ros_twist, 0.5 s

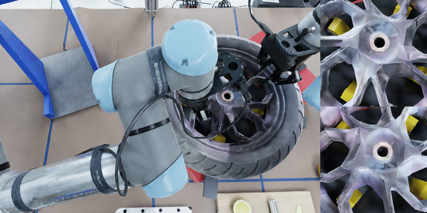R 487 -331 254, -9 18 -98, 91 41 0, 30. L 404 -128 253, 6 -19 -98, -95 -32 0, 29. Camera 211 -19 794, 33 -2 -94, -3 -100 1

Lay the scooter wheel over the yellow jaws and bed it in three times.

right_twist: {linear: {x: -0.054, y: -0.012, z: 0.002}, angular: {x: -0.01, y: 0.00, z: -0.49}}
right_gripper: {position: 0.029}
left_twist: {linear: {x: 0.037, y: 0.009, z: 0.001}, angular: {x: 0.00, y: 0.00, z: -0.34}}
left_gripper: {position: 0.029}
